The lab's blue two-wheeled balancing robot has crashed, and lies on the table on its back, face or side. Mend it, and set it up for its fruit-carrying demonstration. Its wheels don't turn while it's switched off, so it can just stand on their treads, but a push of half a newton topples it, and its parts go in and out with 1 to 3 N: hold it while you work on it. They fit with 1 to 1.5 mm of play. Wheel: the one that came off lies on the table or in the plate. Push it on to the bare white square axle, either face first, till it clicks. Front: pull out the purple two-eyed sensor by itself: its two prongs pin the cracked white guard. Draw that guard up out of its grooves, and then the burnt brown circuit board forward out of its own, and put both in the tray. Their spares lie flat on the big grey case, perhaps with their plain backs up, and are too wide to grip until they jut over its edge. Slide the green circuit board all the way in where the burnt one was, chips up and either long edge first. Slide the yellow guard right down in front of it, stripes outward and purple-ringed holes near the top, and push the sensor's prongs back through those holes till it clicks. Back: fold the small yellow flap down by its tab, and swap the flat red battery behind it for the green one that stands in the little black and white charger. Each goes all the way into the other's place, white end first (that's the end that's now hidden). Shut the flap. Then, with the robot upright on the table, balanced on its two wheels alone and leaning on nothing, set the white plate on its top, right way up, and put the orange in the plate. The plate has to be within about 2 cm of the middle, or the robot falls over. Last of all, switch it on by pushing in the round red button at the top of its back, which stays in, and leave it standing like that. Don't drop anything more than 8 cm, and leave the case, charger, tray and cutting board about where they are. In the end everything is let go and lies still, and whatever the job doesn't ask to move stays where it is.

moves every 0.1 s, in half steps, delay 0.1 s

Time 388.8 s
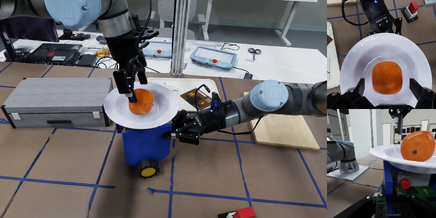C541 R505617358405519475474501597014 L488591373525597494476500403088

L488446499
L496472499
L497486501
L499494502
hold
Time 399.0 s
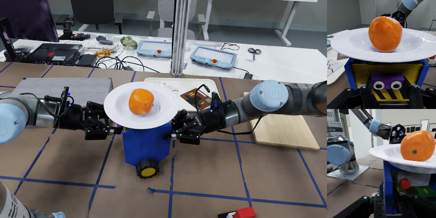C541 R505618358405519475474501597023 L474618368589539523525500403060

hold
hold
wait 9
R512498504
R523496506
R527496507
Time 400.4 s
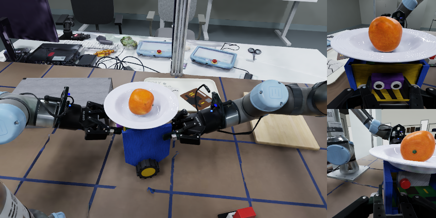C541 R505618358405519475475501597024 L474618368589539523525500403060

R532492510
R536492511
R534492511
R536492511
R535490512
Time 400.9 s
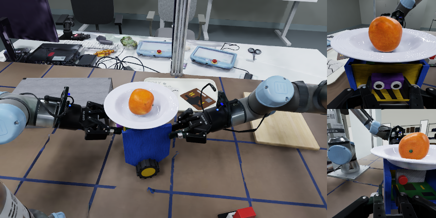C541 R510617359405519475475501597024 L474618368589539523525500403060

R534492511
R526492518500500500475
R518494523499500502475
R511496522501500503475
R504500522
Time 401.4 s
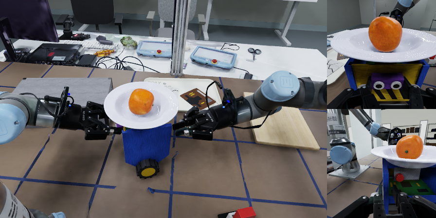C541 R515616361405519475475501597016 L474618368589539523525500403060

R500500522501500503491
R497502522
R495500521
R494500520501500503500
R493500517
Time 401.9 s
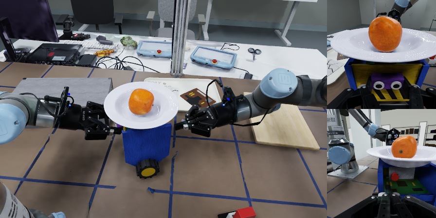C541 R515616364405518475475501597000 L474618368589539523525500403060

R493500517
R493500514499500502500
R494500513
R495500511
R496500509
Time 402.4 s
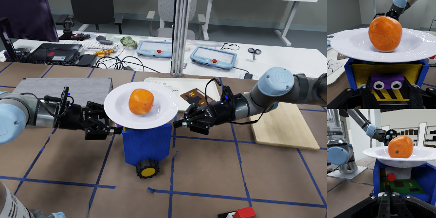C541 R514616367405516475475501597000 L474618368589539523525500403060

R494500508501500503500
R494500508
R494500508
R494500508
R496500509
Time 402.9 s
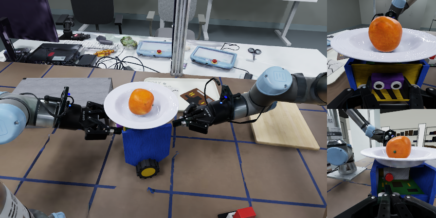C541 R514616368404516475475501597000 L474618368589539523525500403060

R497500508
R497500508
R497500508
R494500508
R494500508499500502500
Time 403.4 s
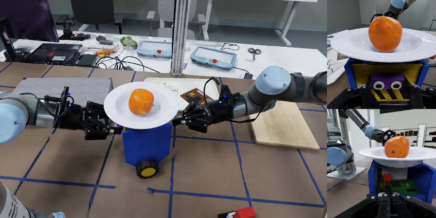C541 R513616369404515475475501597000 L474618368589539523525500403060

R495500507
R497500505
hold
hold
hold
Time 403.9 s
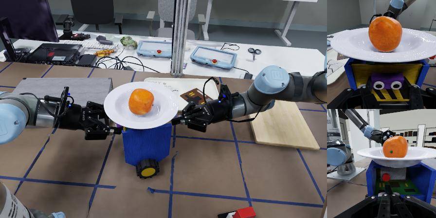C541 R513616370404515476475501597000 L474618368589539523525500403060

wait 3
R490500498
R480500494
R476500493
R470500491
R470500491
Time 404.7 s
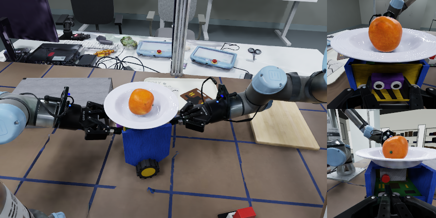C541 R511616370404514475475501597000 L474618368589539523525500403060

R470498491
R474498492
R476498493
R477498494
R477498494
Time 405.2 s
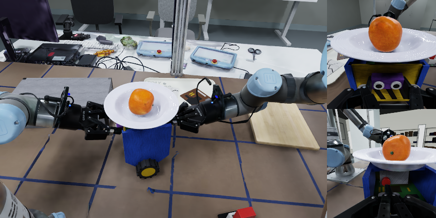C541 R506617369404514475475501597000 L474618368589539523525500403060

R480498494
R482498495
R485498494
R486498495
R486498495
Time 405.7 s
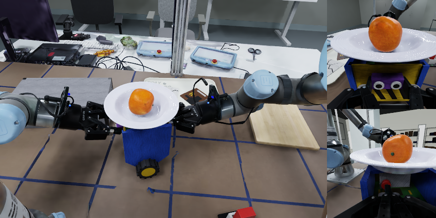C541 R503616368404514475475501597000 L474618368589539523525500403060

R488498496
R489498495
R491498496
R492498497
R492498497
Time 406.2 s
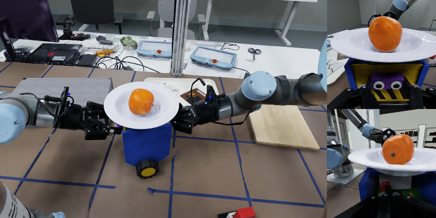C541 R502616368404514475475501597000 L474618368589539523525500403060

R493498495
R493498495
R493498495
R493498495
R492498497
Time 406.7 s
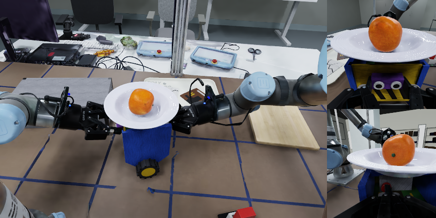C541 R501616367404514475475501597000 L474618368589539523525500403060

R492498497
R492498497
R492498497
R492498497
R495498497
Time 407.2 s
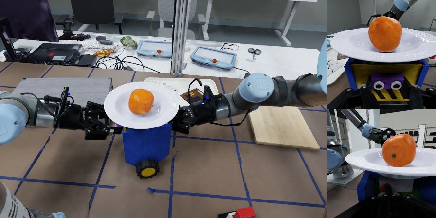C541 R499616367404514475475501597000 L474618368589539523525500403060

R495498497
R497498498
R498498496
R498498496
R498498496
R498498496
R498498496
R498498496
R498498496
R498498496
R498498496
R498498496
R521502505
R574504520
R626502532
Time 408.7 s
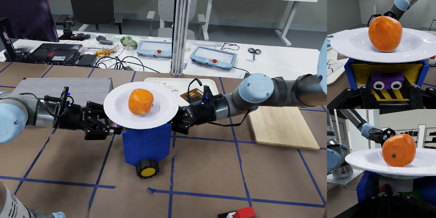C541 R500616367404515475475501597000 L474618368589539523525500403060

R643500536
R615498527
R576498516
R543498508
R522500503
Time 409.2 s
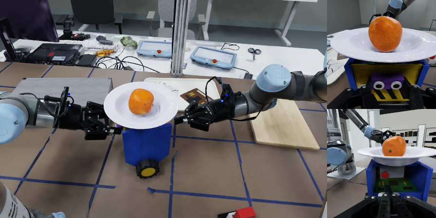C541 R516616371404515475475501597000 L474618368589539523525500403060

R512500501
R506500502
hold
hold
hold
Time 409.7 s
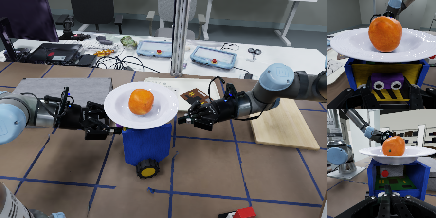C541 R518616371404515475475501597000 L474618368589539523525500403060

hold
hold
L500500500500500500522
L500500500500500500522
L500500500500500500522
L500500500500500500522
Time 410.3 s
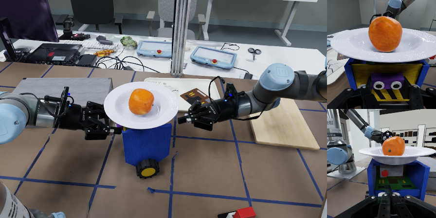C541 R518616372404515475475501597000 L474618368589539523525500403063

L500500500500500500516
hold
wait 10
L491500499
L468504497
L437504493499500502500
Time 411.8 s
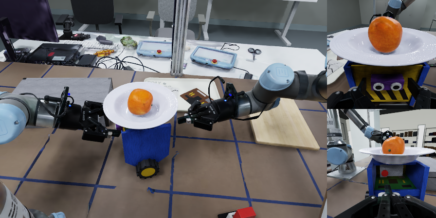C541 R518616372404515475475501597000 L474618368589539523525500403082

L410500486
L395494476
L398486471
L417484472501500498500
L444486478
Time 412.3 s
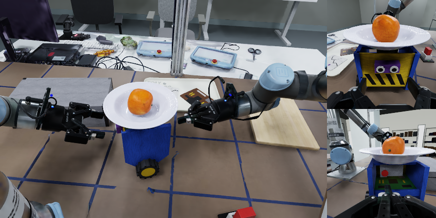C541 R518616371404515475475501597000 L461618365589540523525499403082

L466490486
L481492492
L491496496
L494498498
hold
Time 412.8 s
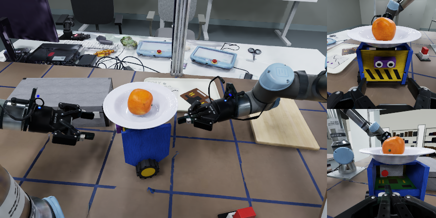C541 R518616371404515475475501597000 L456616363589539523525499403082

hold
hold
hold
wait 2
R500500500500500500540
R500500500500500500540
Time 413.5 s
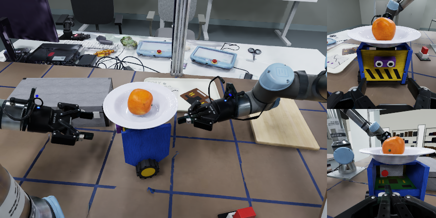C541 R518616371404515475475501597000 L456616363589539523525500403082

R500500500500500500540
R500500500500500500540
R500500500500500500540
R500500500500500500540
R500500500500500500540
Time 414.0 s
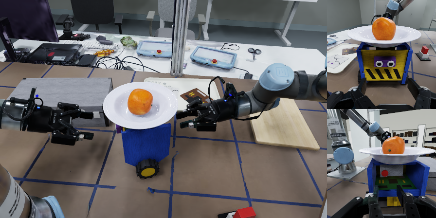C541 R518616371404515475475501597041 L456616363589539523525500403082

R500500500500500500540
R500500500500500500532
R500500500500500500516
R500500500500500500508
R500500500500500500507
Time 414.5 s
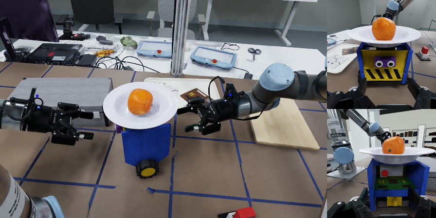C541 R518616371404515475475501597087 L456616363589539523525500403082

hold
hold
hold
hold
hold
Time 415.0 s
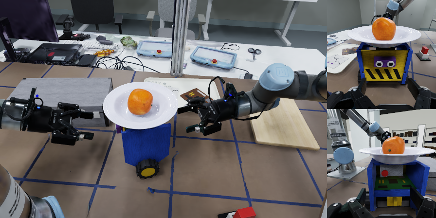C541 R518616371404515475475501597087 L456616363589539523525500403082

hold
hold
hold
hold
hold
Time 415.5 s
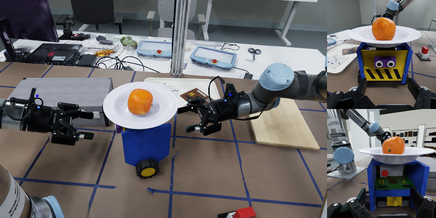C541 R518616371404515475475501597087 L456616363589539523525500403082

hold
hold
hold
hold
hold
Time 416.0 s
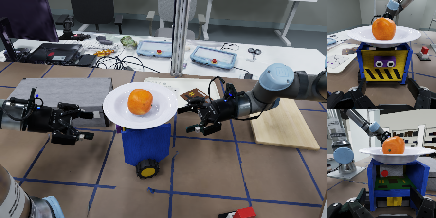C541 R518616371404515475475501597087 L456616363589539523525500403082

done
